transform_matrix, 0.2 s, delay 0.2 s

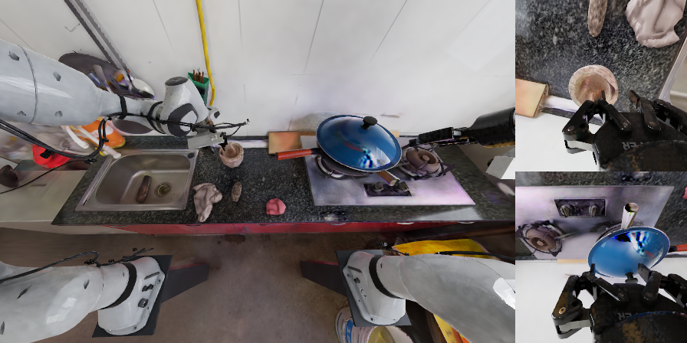R 345 -513 389, 46 0 -89, 0 100 1, 88. L 529 177 137, 2 -14 -99, -16 98 -14, 55. Camera 68 -1 714, 50 -2 -87, -2 -100 1
right matrix: -0.886 0.002 0.463 0.345 0.005 1.000 0.004 -0.513 -0.463 0.006 -0.886 0.389; gripper: 0.088
left matrix: -0.987 -0.162 0.021 0.529 -0.164 0.977 -0.137 0.177 0.002 -0.139 -0.990 0.137; gripper: 0.055

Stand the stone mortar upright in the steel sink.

left matrix: -0.985 -0.171 0.022 0.532 -0.172 0.975 -0.139 0.174 0.003 -0.140 -0.990 0.105; gripper: 0.050
